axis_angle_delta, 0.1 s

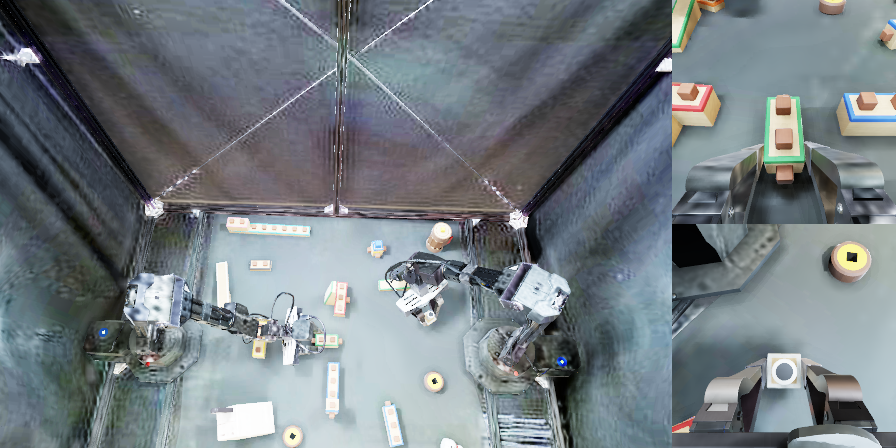R 92 -267 49, -42 -29 -86, -57 82 0, 30. L 22 35 16, 0 -81 -58, -100 1 0, 31. Camera -220 6 1246, 44 0 -90, 3 -100 2

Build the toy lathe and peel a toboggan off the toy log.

right position: -0.6 2.3 5.0; rotation: 0.94 -0.11 0.31 8.0; gripper: 0.0
left position: 0.0 0.9 -1.4; rotation: 1.00 -0.06 0.01 2.4; gripper: 0.0
